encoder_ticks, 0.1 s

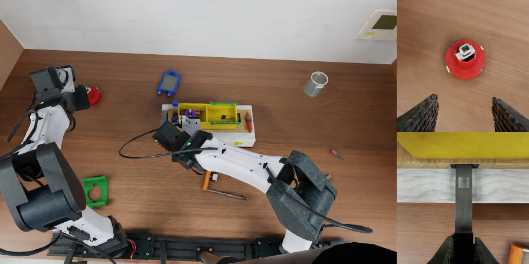R joints 55 108 75 -38 23 49, 289 54 90, 48 2 -87, 4 -100 0, 14. L joints 24 97 66 -14 6 6, 430 425 149, 68 19 -71, 28 -96 1, 43. Camera -32 33 836, 45 0 -89, 3 -100 2
2678,3275,2898,1613,2306,2608,14,2320,3156,2797,1891,2113,2117,43

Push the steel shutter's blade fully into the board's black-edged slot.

2672,3281,2905,1617,2310,2607,11,2320,3156,2797,1891,2113,2117,42
